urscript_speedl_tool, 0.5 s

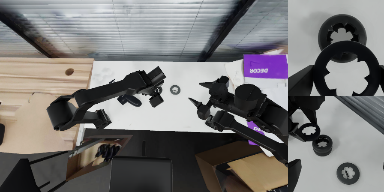R 210 518 145, -64 57 52, 63 0 78, 81. L 23 653 191, 28 95 16, 51 -1 -86, 56. Camera 723, -3 97 24, 100 3 0

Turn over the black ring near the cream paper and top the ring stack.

speedl(in_tool([0.000, 0.000, 0.000, 0.00, 0.00, 0.00]), a=5) # right
rq_move(13) # right
speedl(in_tool([0.048, -0.002, 0.051, 0.00, 0.00, 0.00]), a=5) # left
rq_move(121) # left
